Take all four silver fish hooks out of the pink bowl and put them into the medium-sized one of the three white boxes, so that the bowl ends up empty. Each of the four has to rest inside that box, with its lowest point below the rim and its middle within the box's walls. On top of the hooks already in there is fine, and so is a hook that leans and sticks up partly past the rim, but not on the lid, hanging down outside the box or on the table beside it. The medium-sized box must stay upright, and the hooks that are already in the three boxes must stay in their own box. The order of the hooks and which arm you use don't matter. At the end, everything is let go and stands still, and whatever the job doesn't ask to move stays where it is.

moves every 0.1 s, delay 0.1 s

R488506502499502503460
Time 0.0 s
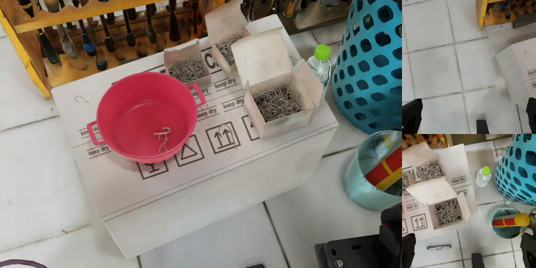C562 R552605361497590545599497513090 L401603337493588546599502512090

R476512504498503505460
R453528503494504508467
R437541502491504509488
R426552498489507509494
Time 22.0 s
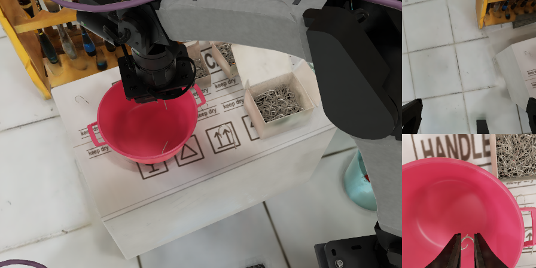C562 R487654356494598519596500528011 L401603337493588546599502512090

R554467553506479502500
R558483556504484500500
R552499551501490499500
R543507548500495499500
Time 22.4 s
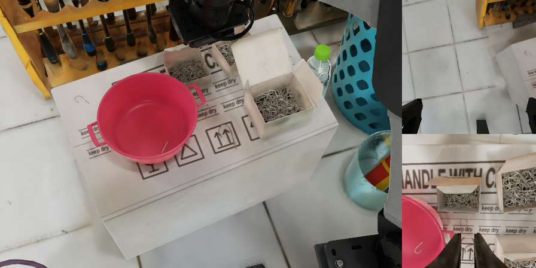C562 R505646375490597522592500540010 L401603337493588546599502512090

R526521536497497498500
R514533528494499498500
R505534516493499498500
R499529511494499499500
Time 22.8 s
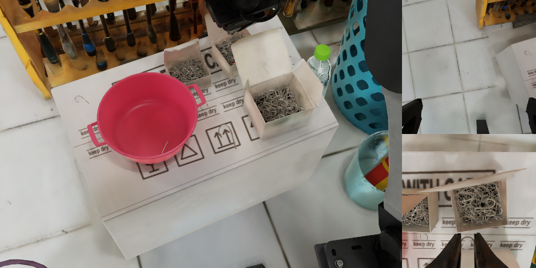C562 R517654386495598517592498540010 L401603337493588546599502512090

R496517512
R494509514501499503500
R496506510501500503500
R498507506501500503500
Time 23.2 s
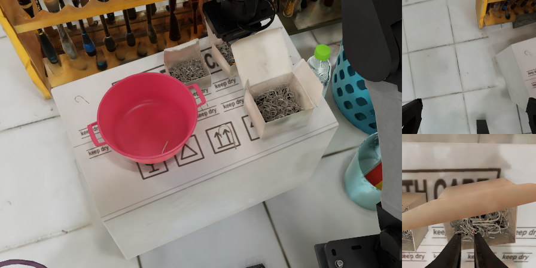C562 R517663387498599511591497541010 L401603337493588546599502512090

R498504505
R498503504
R498502504
R498501504
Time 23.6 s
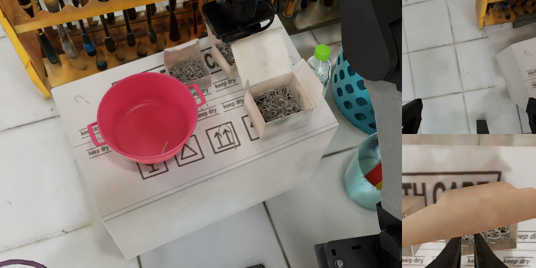C562 R517664387498599512591497541010 L401603337493588546599502512090

R498502503
R499502503
R499502501
hold
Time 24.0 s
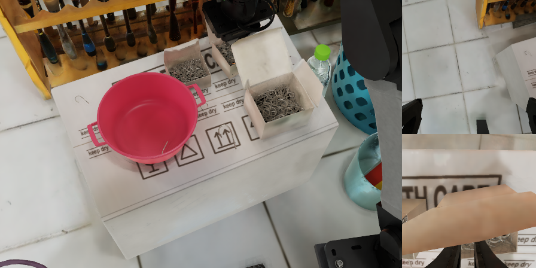C562 R517664388496599512591499541010 L401603337493588546599502512090

hold
hold
hold
R500499500500500499511
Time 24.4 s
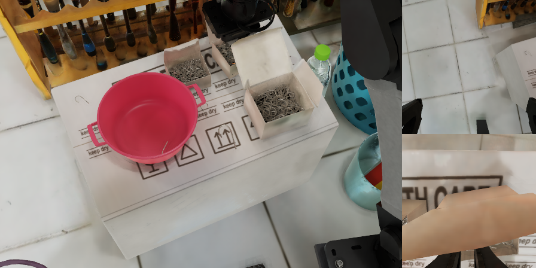C562 R516664388496599512591499541010 L401603337493588546599502512090

R500498501500500499511
R502489494499499499507
R505480487
R498460475500495500500
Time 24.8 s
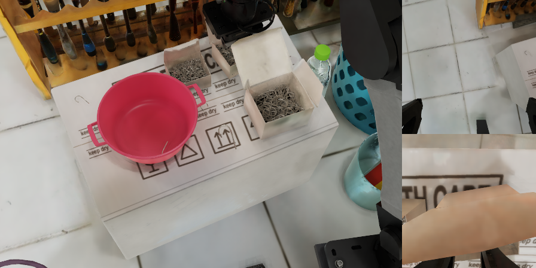C562 R517665388496599511591499541021 L401603337493588546599502512090

R489441464501491501500
R471438452499485501518
R455446441496479499518
R445467437492476497509
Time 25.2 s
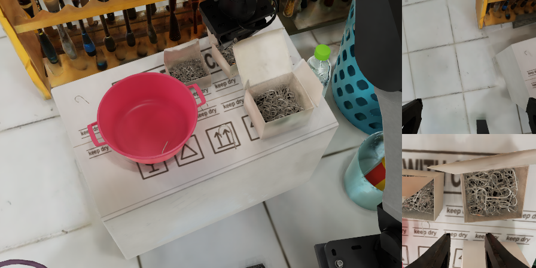C562 R513654378496600509587499549033 L401603337493588546599502512090

R445482436489476494500
R451504440487478490500
R457523442486480487500
R470538449486484485500
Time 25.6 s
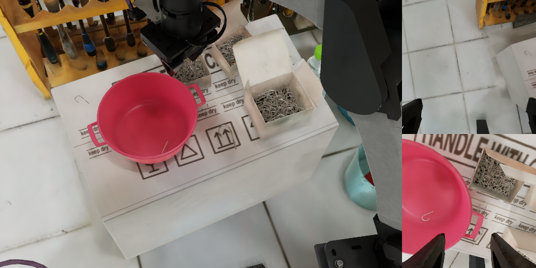C562 R492649361498600501571500570038 L401603337493588546599502512090

R480542455488487485500
R491536465490490487500
R497529470492492489500
R501518478495495492500
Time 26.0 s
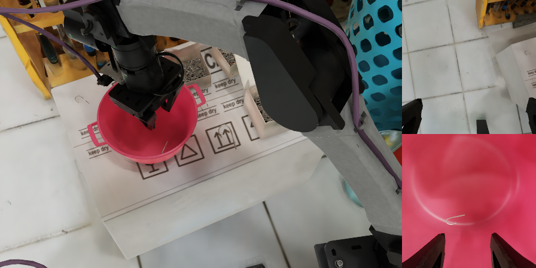C562 R485665346514598490560500580038 L401603337493588546599502512090

R501511482496496494500
R502503487497497496500
R503501489498498496500
R503499491498499497500
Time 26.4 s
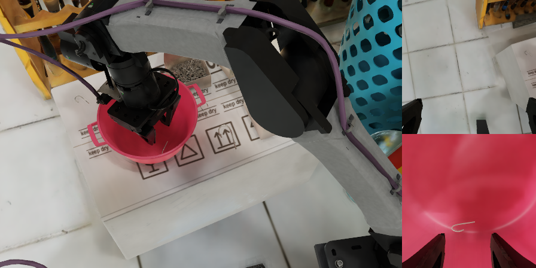C562 R485670343518598488557500582038 L401603337493588546599502512090

R504498493498499497500
R504498493498499497500
R504498493498499497500
R503498493498499497500
R502498495
R501498497
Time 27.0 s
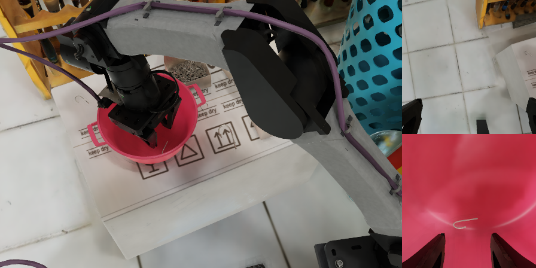C562 R485670342521597486557499582038 L401603337493588546599502512090

R499498500
R499498501
R498498502
hold
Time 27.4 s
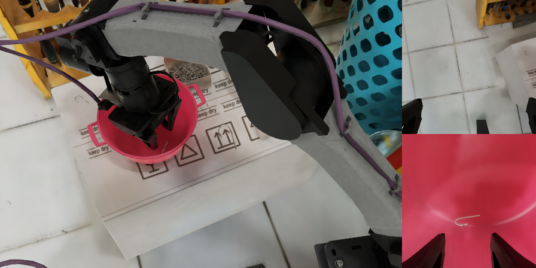C562 R486670341522597486556499583038 L401603337493588546599502512090

hold
hold
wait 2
R498509501502501503500
R496517502504501506500
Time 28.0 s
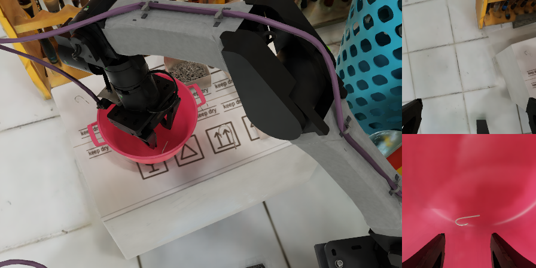C562 R485670341521597486556500583038 L401603337493588546599502512090

R501521499503501504500
R502514498503501504500
R498503500503501505500
R499502500502501503500
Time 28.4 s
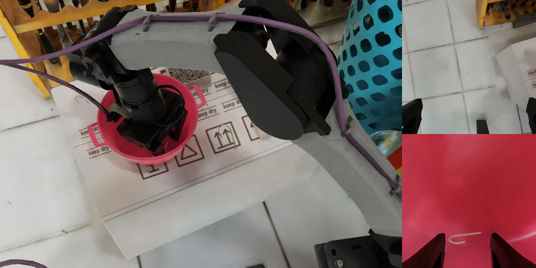C562 R488677340523596485556499583038 L401603337493588546599502512090

R499502500502501502500
hold
hold
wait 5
R500502499501501502481
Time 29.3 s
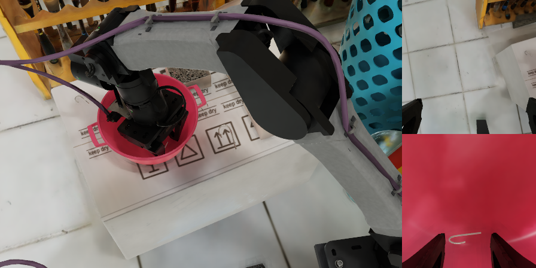C562 R488677340522597486556500583038 L401603337493588546599502512090

R500502499501501502481
R500502500502501502489
R500502500502501501492
R499502500501501501492
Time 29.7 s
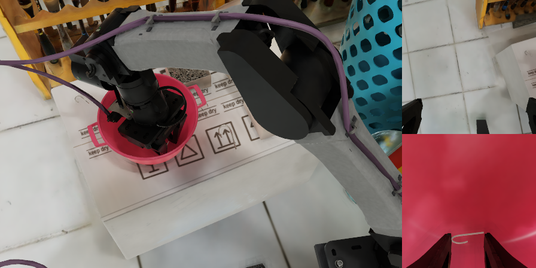C562 R488677340521597486556500583027 L401603337493588546599502512090

R500502500501501501492
R500502500
R499502500
R500502500
R499502500
R506496496499501498490
R512489492497501495490
R508481495498501496490
R502472499499501498490
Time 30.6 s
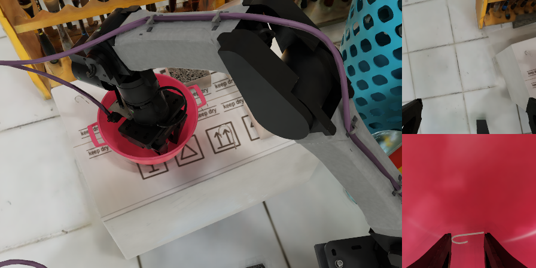C562 R489676339522596485556500583027 L401603337493588546599502512090

R492470505502501502490
R487472508503501505490
R493481504502501503490
R498487501
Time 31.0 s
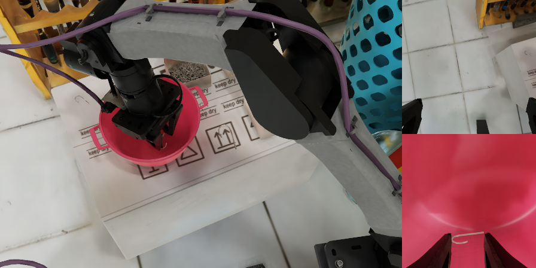C562 R486670341520597486556500583027 L401603337493588546599502512090

R501491500
R500492500
R500492500
R499492501
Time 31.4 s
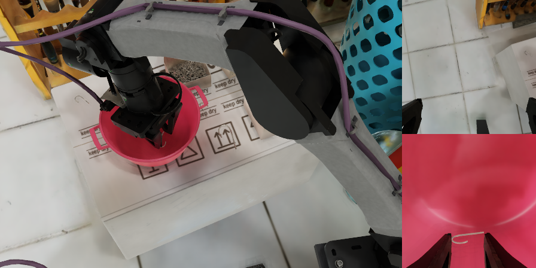C562 R487670340521597486556500583027 L401603337493588546599502512090

R499492501
R498493501
R499495501
R499495501
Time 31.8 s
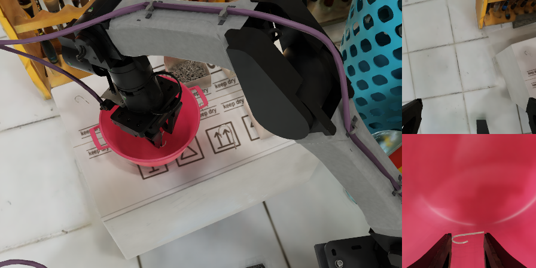C562 R487669340521597486557500582027 L401603337493588546599502512090

R499495501
R499496501
hold
hold
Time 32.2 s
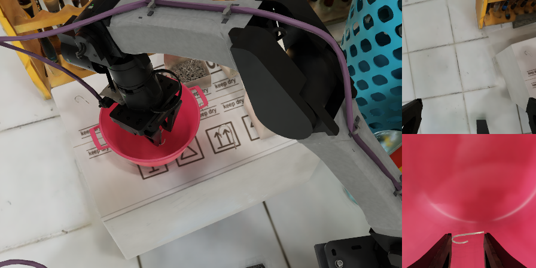C562 R486667341520597487557500582027 L401603337493588546599502512090

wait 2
R500496501501500501490
R499490503502500503490
R499477507504501506490
R499467511506502509490
R504457521509504513490
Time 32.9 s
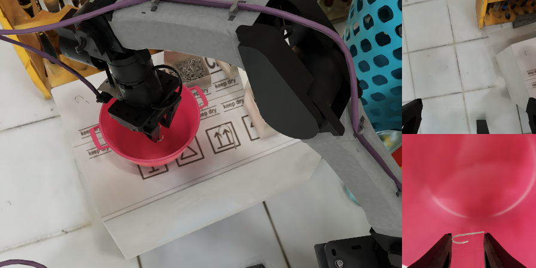C562 R485663341516598489557500582026 L401603337493588546599502512090

R511453531511507514490
R526458547511512514490
R535466559512516512490
R545481567510518509490
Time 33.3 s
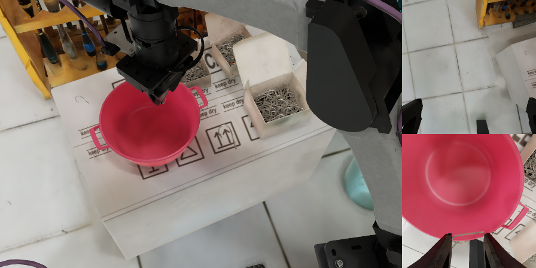C562 R490646351500600498565502576026 L401603337493588546599502512090

R549492569510519506490
R550502567508518504490
R551506564507518502490
R546517556504515500490
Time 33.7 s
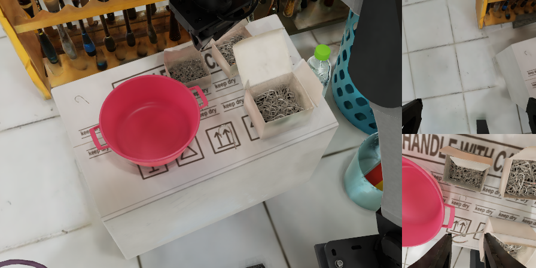C562 R507641371493600505581502558026 L401603337493588546599502512090

R542527549501513498490
R529541537497509496490
R520554529494505494490
R511556520493502494490
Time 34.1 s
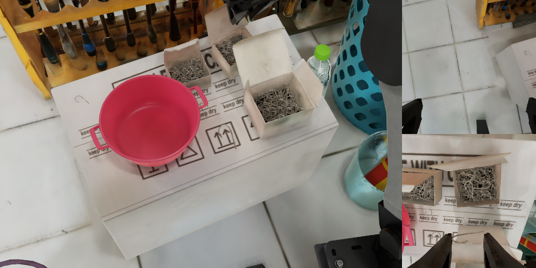C562 R520645384495600506590502544026 L401603337493588546599502512090

R507551516494501494490
R503539516497500496490
R501531518
R503528513
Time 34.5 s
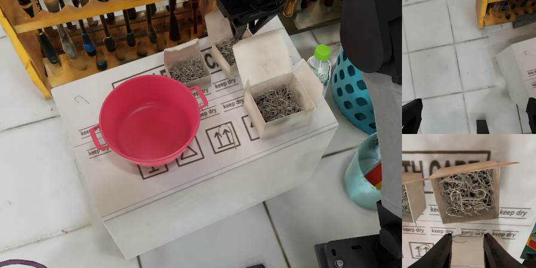C562 R522656386499600498591502542026 L401603337493588546599502512090

R505528508499499497490
R506526505499499497490
R507524503498499497490
R507524503498499497490
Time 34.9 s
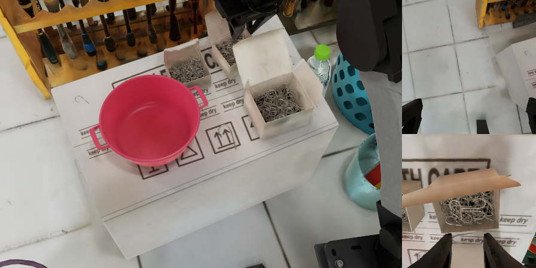C562 R521658387499600499591502542026 L401603337493588546599502512090

R506522504498499497490
R506521504498499497490
R506521504498499497504
R506519503498500497500
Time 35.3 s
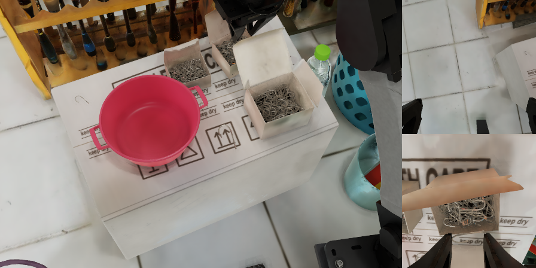C562 R521660388499600498591501542026 L401603337493588546599502512090

R504513502499500498490
R502505501
hold
R500499500500500500504
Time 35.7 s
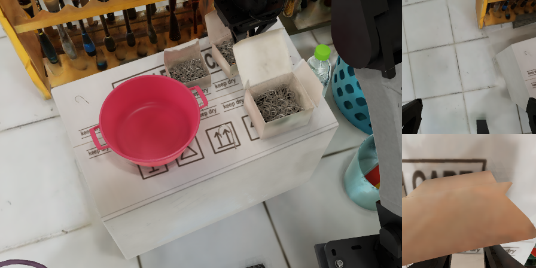C562 R523664388501600497591500542026 L401603337493588546599502512090

hold
R500499499500500500490
hold
hold
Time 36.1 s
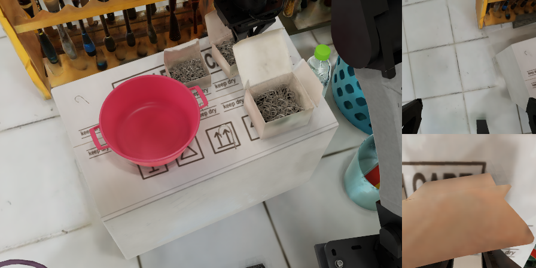C562 R523664389501600498591500543019 L401603337493588546599502512090

hold
hold
R500500500
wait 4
R499487499500500500517
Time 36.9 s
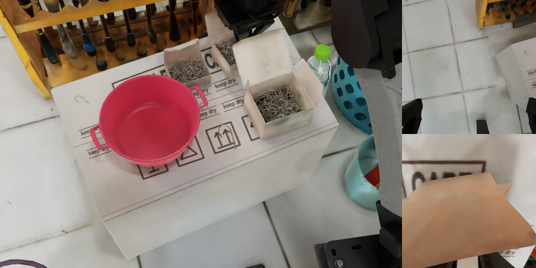C562 R523665388501600497591500543016 L401603337493588546599502512090

R499474498501499500517
R495466502503499501532
R491461505506498503523
R492468504506498503512
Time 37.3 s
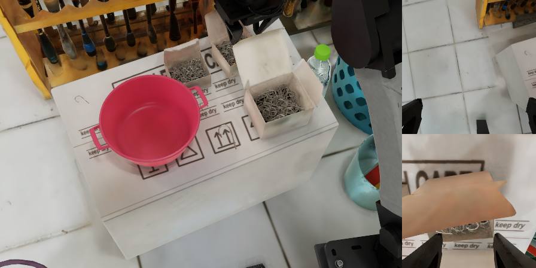C562 R522661389501600498591500543049 L401603337493588546599502512090

R496476501504499502500
R497481499503499502500
R497483499503499501500
R496483500503499502500
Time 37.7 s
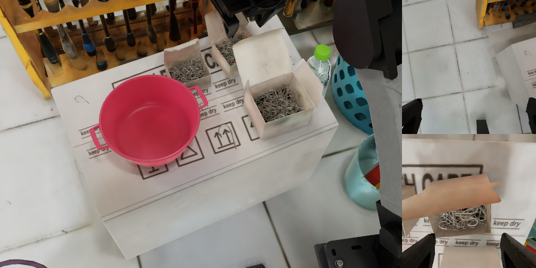C562 R522658390500600500590500543055 L401603337493588546599502512090

R496483500503499502500
R496484501503499502500
R496489501
R497495500
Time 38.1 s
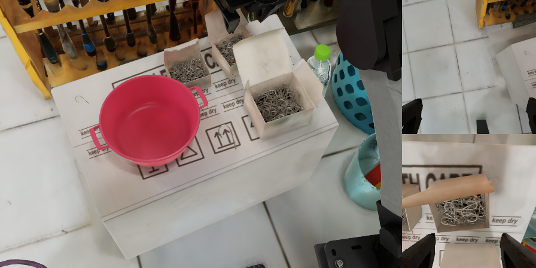C562 R522654390499600502590500543055 L401603337493588546599502512090

R498501499
R499503499
R500503500
R500502500
R500502500
R500503500
R500502500
R500502500
R500502500
R500502500
R500502500
R500502500
R500502500
R500502500
R500502500
R500502500
R510493481491500495506
R520483462482500491506
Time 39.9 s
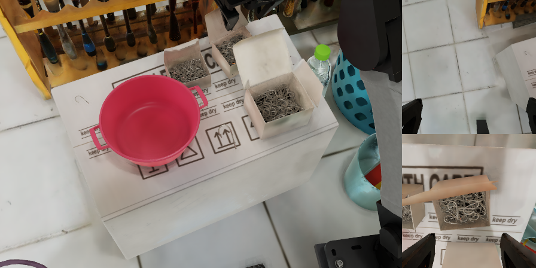C562 R521653390499600503590500544055 L401603337493588546599502512090

R520464460482500490533
R519453464488500494530
R514467473492500496515
R511485478493500496500
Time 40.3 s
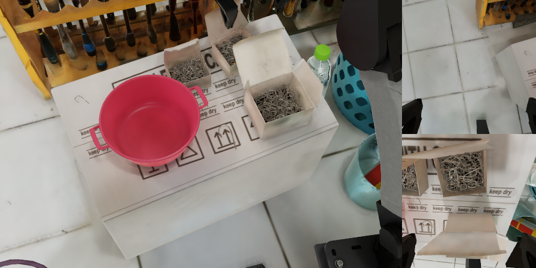C562 R525642383504600494590500544089 L401603337493588546599502512090

R508491485495500497500
R505492490497500499500
R504492492
R503492493
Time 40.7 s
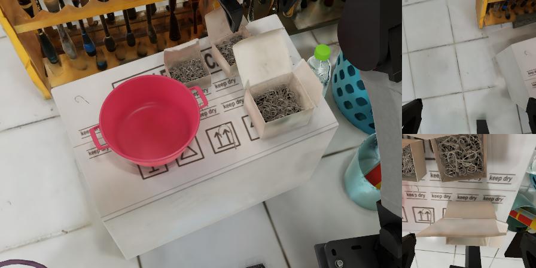C562 R526641380506599489590499544089 L401603337493588546599502512090

R503492494
R503492494
R504493494
R504495494
R504498494
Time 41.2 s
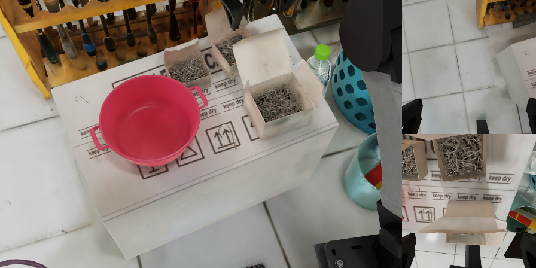C562 R526639380505599491590499544089 L401603337493588546599502512090

R504500494497500498500
R504501494497500498500
R504501494497500498500
R503501494497500498500
R503501493497500498500
R503501493497500498500
R503501493497500498500
R503501493497500498500
R503501493497500498500
R503501493497500498500
R503501494497500498500
R503501494497500498500
R503501494497500498500
R504501494497500498500
R503501494497500499500
R503500494497500499500
R503500494497500499500
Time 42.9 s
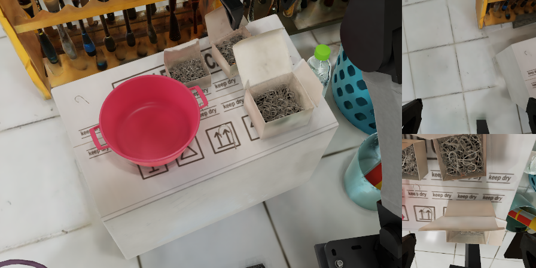C562 R526639380505599491590499544089 L401603337493588546599502512090

R503499495
R503499495
R503499495
R503499495
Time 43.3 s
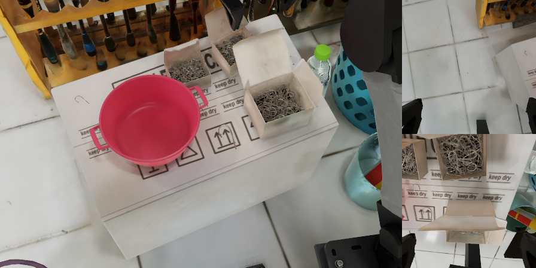C562 R526639380505599491590499544089 L401603337493588546599502512090

R503499495
R503499495
R503499495
R503499495
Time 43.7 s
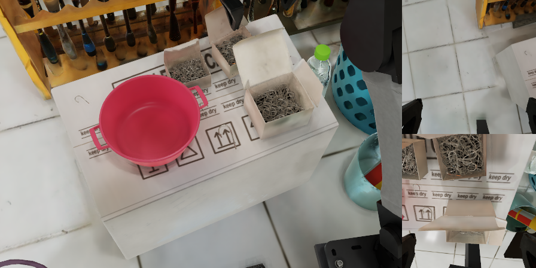C562 R526639380505599491590499544089 L401603337493588546599502512090

done
